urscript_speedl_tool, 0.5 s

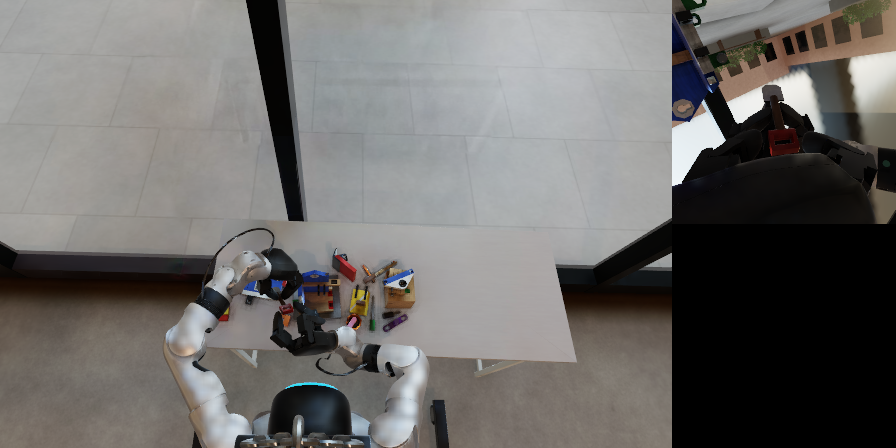R -96 902 236, -56 -6 82, -77 -31 -55, 37, tips -21 64 130, -23 107 124, -51 43 53. L -118 918 276, -7 84 -53, 88 31 37, 7, tips 19 75 122, 13 83 121, 47 33 51. Camera 1110, 1 89 45, 100 -2 0

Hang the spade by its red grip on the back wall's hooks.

speedl(in_tool([0.001, 0.001, -0.001, 0.00, 0.01, 0.00]), a=5) # right
rq_move(255) # right
set_thumb([0.001, 0.013, -0.003]) # right
set_index([0.003, -0.009, -0.002]) # right
set_middle([0.000, 0.000, 0.000]) # right
speedl(in_tool([0.001, 0.000, -0.001, -0.01, 0.00, 0.00]), a=5) # left
rq_move(255) # left
set_thumb([0.000, 0.000, 0.000]) # left
set_index([0.000, 0.000, 0.000]) # left
set_middle([0.000, 0.000, 0.000]) # left
